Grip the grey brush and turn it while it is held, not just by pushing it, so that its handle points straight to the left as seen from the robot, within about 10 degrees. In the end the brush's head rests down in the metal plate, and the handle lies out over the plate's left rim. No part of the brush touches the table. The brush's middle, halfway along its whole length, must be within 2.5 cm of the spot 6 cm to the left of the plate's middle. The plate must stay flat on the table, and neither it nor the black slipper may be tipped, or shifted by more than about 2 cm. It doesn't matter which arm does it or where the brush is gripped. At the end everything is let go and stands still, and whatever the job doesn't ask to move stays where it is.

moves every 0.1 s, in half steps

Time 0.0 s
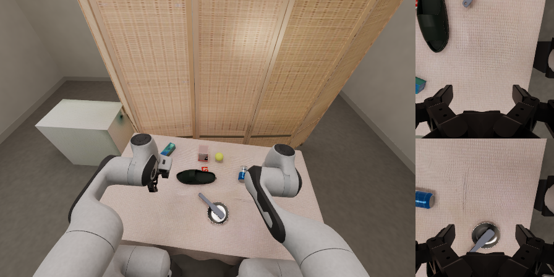C548 R570696342498600497495497400085e564609226 L445693352498600503496503400085e439611232

R482512501500506500477
R464522502500510500477
R434544506500518498481
R418556507502524498490
R404572507502528498500
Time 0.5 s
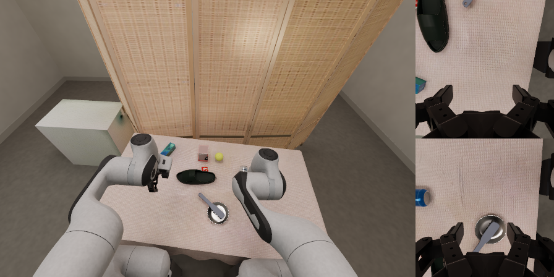C548 R559703343499600498482498402062e563609228 L445693352498600503496503400085e439611232

R400580508502530500500
R404588509500532500500
R408592511500532500500
R414598509502532498500
R418600507502532498500
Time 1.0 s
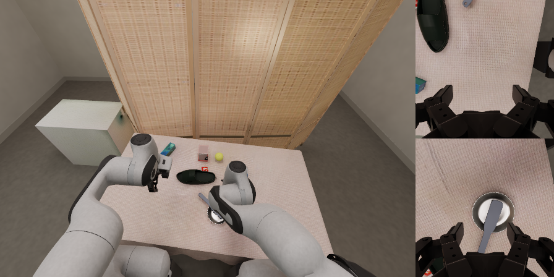C548 R533728344499600499452499412062e559604247 L445693352498600503496503400085e439611232

R432602506502530500500
R446598507502528500500
R464584508500522500500
R472572506500518498500
R484546507502512498500
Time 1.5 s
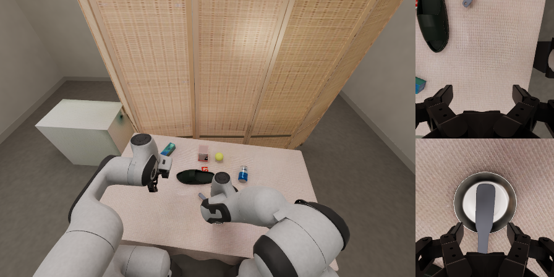C548 R521750345500600500434499425062e556603273 L445693352498600503496503400085e439611232

R490532505502508498500
R496512502
R498504502
hold
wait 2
R500520500
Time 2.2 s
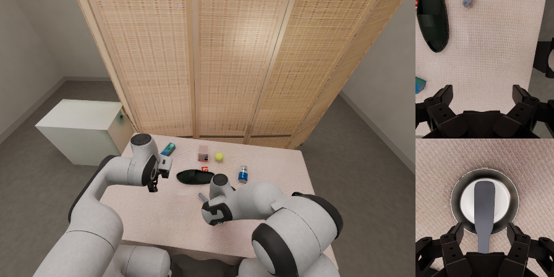C548 R521753345500600500432500426062e556605280 L445693352498600503496503400085e439611232

R500540500
R498554502
R500548504
R500526504
R498516502
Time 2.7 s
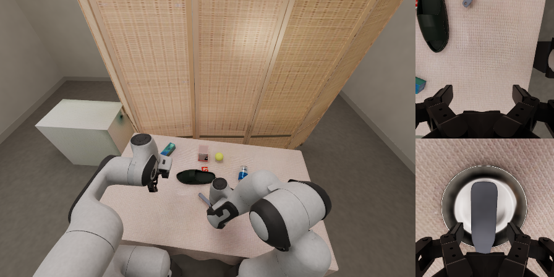C548 R521763345500600500432500426062e558609292 L445693352498600503496503400085e439611232

R498516502
R500516500
R500512500
R500500502500500500460
R498500502500500500460
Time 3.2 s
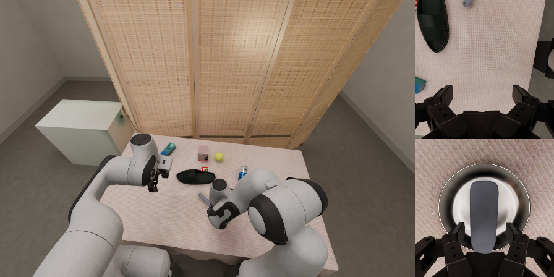C548 R521766345500600500432500426054e558610295 L445693352498600503496503400085e439611232

R500500500500500500460
R500500500500500500460
R500500500500500500460
R500500500500500500466
R500500500500500500466
